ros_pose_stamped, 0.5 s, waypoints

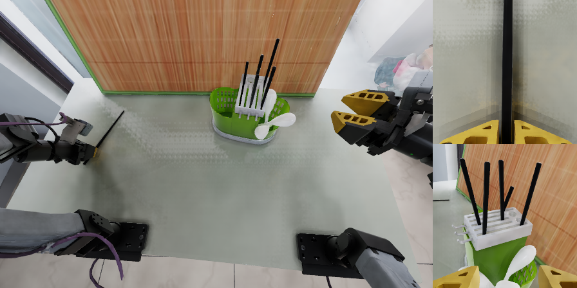R 266 -226 278, 62 78 -12, 79 -60 12, 34. L 259 461 15, 41 -18 -89, -32 -95 4, 5. Camera 58 -1 551, 41 5 -91, 6 -100 -3
right_pose: {position: {x: 0.2658, y: -0.2258, z: 0.2779}, orientation: {x: -0.651, y: -0.367, z: -0.615, w: 0.253}}
right_gripper: {position: 0.0341}
left_pose: {position: {x: 0.2592, y: 0.4613, z: 0.0145}, orientation: {x: 0.961, y: -0.152, z: 0.223, w: 0.057}}
left_gripper: {position: 0.0054}

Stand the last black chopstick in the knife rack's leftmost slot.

right_pose: {position: {x: 0.2659, y: -0.2258, z: 0.2778}, orientation: {x: -0.651, y: -0.366, z: -0.615, w: 0.253}}
right_gripper: {position: 0.0342}
left_pose: {position: {x: 0.2719, y: 0.3384, z: 0.1552}, orientation: {x: 0.939, y: -0.021, z: 0.177, w: 0.293}}
left_gripper: {position: 0.0000}
